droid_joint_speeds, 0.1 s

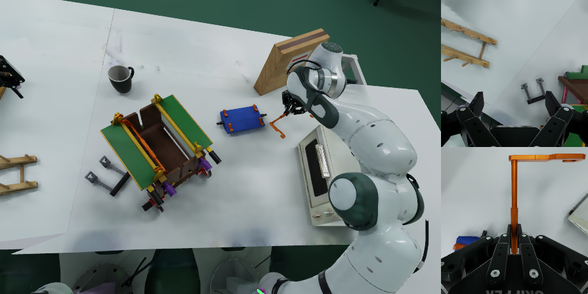R joints -18 38 16 -74 -13 107 55, 714 -457 99, -5 -3 -100, -80 -59 6, 11. L joints -11 -14 10 -108 2 93 -36, 475 427 354, 0 0 -100, 63 -77 0, 85. Camera 150 11 868, 43 -18 -89, -2 -98 19

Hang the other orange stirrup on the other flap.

[0.03, -0.09, 0.02, 0.05, -0.03, -0.12, -0.11, 1.00, 0.07, 0.00, 0.05, 0.01, 0.01, 0.00, 0.11, 0.03]
